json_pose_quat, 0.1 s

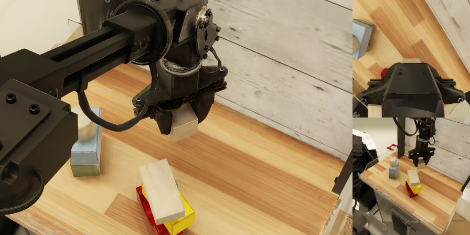R 321 11 87, 1 0 -100, 80 -60 0, 28. Camera 17 -154 612, 48 27 -84, 49 -87 0
{"arm": {"position": [0.321, 0.011, 0.087], "rotation": [0.000, 0.896, 0.445, 0.004], "gripper": 0.028}}

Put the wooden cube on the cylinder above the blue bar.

{"arm": {"position": [0.301, 0.046, 0.120], "rotation": [0.006, 0.895, 0.446, 0.008], "gripper": 0.000}}
